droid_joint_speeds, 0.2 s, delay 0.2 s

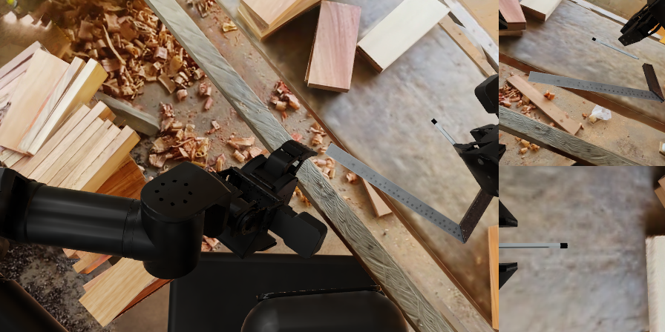R joints 85 -85 -81 -126 -87 67 2, 346 -370 54, 29 19 -94, 54 -84 -1, 35. L joints -88 43 -95 -148 35 53 -19, 309 -52 110, 23 -63 -74, -71 41 -57, 104. Camera 169 54 991, 19 -2 -98, -11 -99 0

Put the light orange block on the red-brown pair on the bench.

[0.00, 0.01, 0.00, 0.00, 0.01, 0.00, 0.01, 0.66, 0.00, 0.00, 0.00, 0.00, 0.00, 0.00, 0.00, 0.01]
